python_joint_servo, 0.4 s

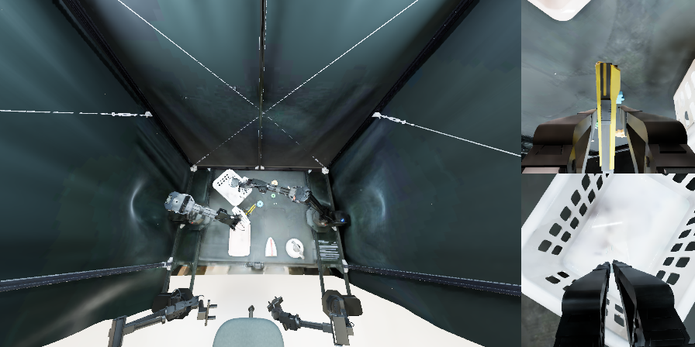R joints -19 40 -31 9 47 -15, 178 157 123, 7 56 -83, 99 -12 0, 1. L joints -13 2 33 43 44 92, 18 73 107, 41 -40 -82, 70 71 0, 20. Camera -241 1 1259, 45 -1 -89, 1 -100 2
right.servo_j([-0.336, 0.691, -0.541, 0.153, 0.829, -0.262])
right.gripper.move(0.001)
left.servo_j([-0.219, 0.028, 0.583, 0.747, 0.762, 1.609])
left.gripper.move(0.020)

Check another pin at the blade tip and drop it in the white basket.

right.servo_j([-0.344, 0.706, -0.564, 0.149, 0.831, -0.253])
right.gripper.move(0.000)
left.gripper.move(0.000)
